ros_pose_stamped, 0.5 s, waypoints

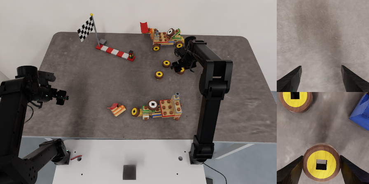R 488 -292 53, 24 8 -97, 32 -95 0, 52. L 231 322 173, 41 -9 -91, -20 -98 1, 56. Camera -142 -32 836, 52 -1 -86, 0 -100 1
right_pose: {position: {x: 0.4876, y: -0.2921, z: 0.0532}, orientation: {x: -0.979, y: -0.161, z: -0.126, w: 0.019}}
right_gripper: {position: 0.0516}
left_pose: {position: {x: 0.2312, y: 0.3221, z: 0.1732}, orientation: {x: 0.971, y: -0.098, z: 0.216, w: 0.025}}
left_gripper: {position: 0.0560}

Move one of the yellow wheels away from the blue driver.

right_pose: {position: {x: 0.4635, y: -0.1007, z: 0.0770}, orientation: {x: -0.967, y: -0.218, z: -0.125, w: 0.030}}
right_gripper: {position: 0.0107}
left_pose: {position: {x: 0.2313, y: 0.3221, z: 0.1732}, orientation: {x: 0.971, y: -0.098, z: 0.216, w: 0.025}}
left_gripper: {position: 0.0563}
